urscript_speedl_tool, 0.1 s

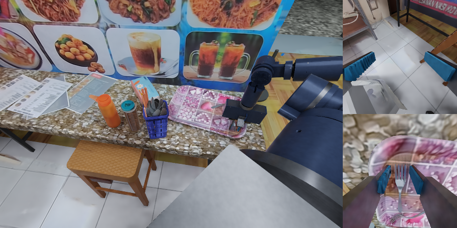R 304 653 461, -1 100 0, -96 -1 27, 34. L -652 840 11, -51 66 55, 75 3 66, 91. Base. Head -42 50. Camera 682, 0 76 64, 100 1 0

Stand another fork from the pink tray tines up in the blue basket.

speedl(in_tool([-0.001, 0.002, 0.010, 0.00, 0.00, 0.00]), a=5) # right
rq_move(159) # right
speedl(in_tool([0.000, 0.000, 0.000, 0.00, 0.00, 0.00]), a=5) # left
rq_move(1) # left
set_base([0.000, 0.000, 0.00])
set_head([0.00, 0.00])
